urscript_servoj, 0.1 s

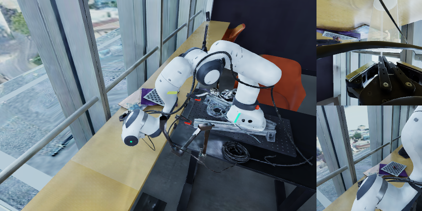R joints 44 65 -3 -79 -73 101 142, 640 241 151, 55 -78 -29, 82 58 -1, 5. Camera 87 993 935, 33 -71 -62, -91 -42 0
servoj([0.7601, 1.1359, -0.0583, -1.3844, -1.2661, 1.7616, 2.4810])
rq_move(241)

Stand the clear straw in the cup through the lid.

servoj([0.7554, 1.1413, -0.0596, -1.3726, -1.2732, 1.7767, 2.4803])
rq_move(255)
